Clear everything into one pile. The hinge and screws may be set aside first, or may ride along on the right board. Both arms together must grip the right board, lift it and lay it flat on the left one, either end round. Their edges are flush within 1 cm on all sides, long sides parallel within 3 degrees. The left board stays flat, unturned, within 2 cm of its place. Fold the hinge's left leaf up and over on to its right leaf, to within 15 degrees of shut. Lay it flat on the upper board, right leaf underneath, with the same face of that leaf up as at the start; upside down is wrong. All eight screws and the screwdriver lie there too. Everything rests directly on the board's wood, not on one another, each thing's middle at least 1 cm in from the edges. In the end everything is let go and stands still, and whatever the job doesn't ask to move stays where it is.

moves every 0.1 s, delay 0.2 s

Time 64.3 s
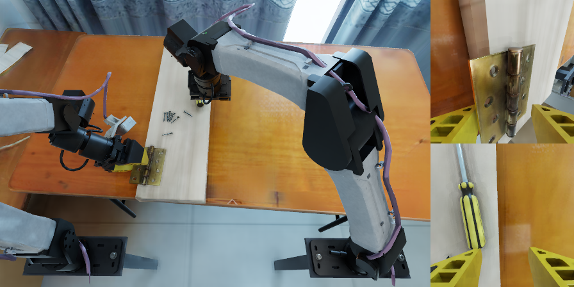C562 R499628357505591540600497495044 L451640311570571493570429493046

R524476496503498504500 L497493502501499500492
R533473490503498503500 L496492503502499500492
R523470495504498504500 L496493504502499500492
R523468498505498505500 L495492504502499500492
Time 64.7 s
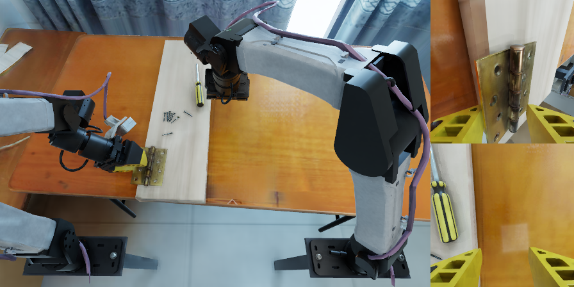C562 R509626353506592539600496495044 L451639310570571492570429494036

R525472496504497504500 L495492505503499500492
R532476490502497503500 L495492505502498500492
R534473491503497503500 L495492505503498500492
R532471492504497504500 L495491505503498500492
